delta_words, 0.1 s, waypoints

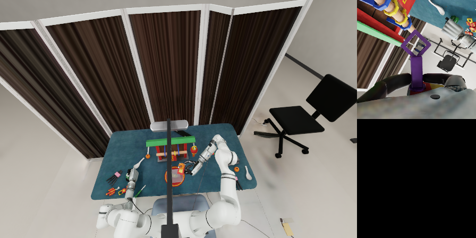R -2 932 431, -89 21 41, -27 49 -83, 15, tips 3 106 105, -9 120 135, -14 82 80, -29 82 69, -48 84 66. L -482 1220 482, -68 70 21, 29 0 96, 61, tips -2 85 123, 13 137 140, 14 82 76, 29 81 63, 47 85 58. Camera 1255, -3 73 69, 100 4 0

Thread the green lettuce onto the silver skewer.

R right 0 tipaway 0 close 15t500500501i500499500 L left 2 down 12 tipaway 0 open 5t500500500i500499500m500500500
